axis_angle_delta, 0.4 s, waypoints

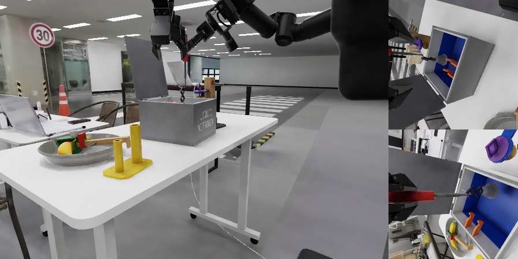R 551 88 341, 60 48 -64, -62 79 1, 18. L 479 251 300, 38 -55 -74, 82 57 -1, 65. Camera -48 826 240, 59 -78 -23, -80 -60 0

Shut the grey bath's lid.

right position: -9.4 -5.1 11.0; rotation: -0.05 -0.07 -1.00 4.4; gripper: 0.4
left position: 0.0 0.0 0.0; gripper: 6.6
